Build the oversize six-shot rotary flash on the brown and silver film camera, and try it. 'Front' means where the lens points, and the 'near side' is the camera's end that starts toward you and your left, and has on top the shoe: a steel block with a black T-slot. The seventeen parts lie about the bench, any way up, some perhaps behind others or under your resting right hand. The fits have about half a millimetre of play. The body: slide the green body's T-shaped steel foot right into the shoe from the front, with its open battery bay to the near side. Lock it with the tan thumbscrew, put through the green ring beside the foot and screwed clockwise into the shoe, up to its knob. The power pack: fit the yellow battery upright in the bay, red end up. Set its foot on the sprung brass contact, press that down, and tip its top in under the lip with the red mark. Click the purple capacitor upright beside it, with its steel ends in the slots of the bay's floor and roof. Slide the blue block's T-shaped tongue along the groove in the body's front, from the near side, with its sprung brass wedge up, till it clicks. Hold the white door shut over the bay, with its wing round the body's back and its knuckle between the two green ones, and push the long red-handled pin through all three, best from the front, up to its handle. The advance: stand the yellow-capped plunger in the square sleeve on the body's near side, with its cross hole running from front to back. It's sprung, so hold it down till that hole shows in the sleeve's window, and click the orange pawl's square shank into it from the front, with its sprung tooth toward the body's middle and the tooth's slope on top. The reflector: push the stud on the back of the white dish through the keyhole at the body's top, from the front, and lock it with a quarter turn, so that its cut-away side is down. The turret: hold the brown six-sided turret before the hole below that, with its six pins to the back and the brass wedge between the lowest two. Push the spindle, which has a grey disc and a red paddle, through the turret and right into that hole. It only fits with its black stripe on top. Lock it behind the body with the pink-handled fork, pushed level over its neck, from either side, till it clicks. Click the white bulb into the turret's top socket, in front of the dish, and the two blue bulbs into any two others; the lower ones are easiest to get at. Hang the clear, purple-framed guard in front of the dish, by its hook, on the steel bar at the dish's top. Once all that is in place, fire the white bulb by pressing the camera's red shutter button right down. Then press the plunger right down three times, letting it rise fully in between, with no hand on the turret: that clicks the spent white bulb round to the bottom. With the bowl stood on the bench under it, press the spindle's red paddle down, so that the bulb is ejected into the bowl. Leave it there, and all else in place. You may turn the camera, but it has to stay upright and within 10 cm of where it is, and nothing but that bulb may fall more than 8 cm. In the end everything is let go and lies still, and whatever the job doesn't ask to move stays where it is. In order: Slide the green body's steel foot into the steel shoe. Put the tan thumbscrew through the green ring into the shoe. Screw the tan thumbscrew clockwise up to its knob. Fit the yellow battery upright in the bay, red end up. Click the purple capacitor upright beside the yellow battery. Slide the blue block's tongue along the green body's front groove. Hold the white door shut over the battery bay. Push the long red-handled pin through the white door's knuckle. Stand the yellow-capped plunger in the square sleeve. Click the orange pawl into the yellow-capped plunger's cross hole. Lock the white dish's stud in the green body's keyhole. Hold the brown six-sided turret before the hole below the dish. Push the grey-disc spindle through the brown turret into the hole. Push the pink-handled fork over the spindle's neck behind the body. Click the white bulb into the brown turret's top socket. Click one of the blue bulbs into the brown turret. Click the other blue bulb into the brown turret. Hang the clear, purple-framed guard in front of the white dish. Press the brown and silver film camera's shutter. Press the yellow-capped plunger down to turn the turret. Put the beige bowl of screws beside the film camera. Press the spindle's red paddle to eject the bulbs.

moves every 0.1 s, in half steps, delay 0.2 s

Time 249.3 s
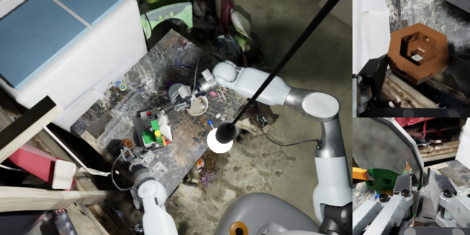C571 R479714330415526454453500588018e619673319 L441742297453560565536580452069e503650175

L540518463481526520490
L535522456481526520490
L537526455481526520490e501484473
L538528454478526521490e498490470
